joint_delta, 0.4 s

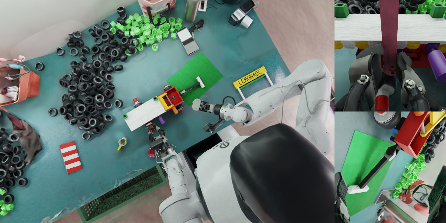R joints -15 -40 -40 -124 -117 0 44, 292 -51 111, 56 56 -62, 36 51 78, 110. L joints 118 -85 -77 -89 83 13 40, 313 219 100, 100 3 1, 3 -100 1, 15. Camera 296 130 1265, 4 -2 -100, -48 -88 0

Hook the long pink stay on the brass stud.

R500500500500500500500499 L489500499504500500493485
